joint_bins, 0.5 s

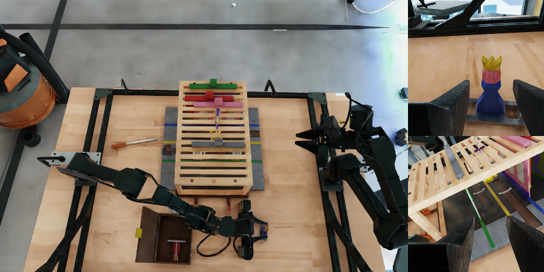R joints -75 19 29 -56 -57 -21, 72 -291 214, 18 91 -37, 90 -30 -31, 30. L joints -20 155 103 36 -19 -4, -193 -193 35, -2 -96 -26, -100 3 -3, 39. Camera -297 12 1047, 41 1 -91, 2 -100 0

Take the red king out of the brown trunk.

128 128 128 128 128 128 96 126 109 105 132 126 127 126
